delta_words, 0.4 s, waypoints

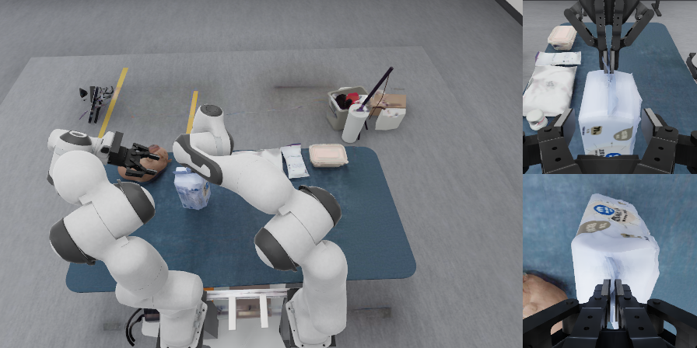R -259 930 650, -34 94 -2, 6 0 -100, 4. L -403 894 642, 86 50 5, 6 0 -100, 59. Camera 1258, 1 83 56, 100 -1 0

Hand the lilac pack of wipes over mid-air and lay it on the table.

R right 0 tipaway 0 close 4 L right 83 down 49 away 2 tipaway 0 close 21
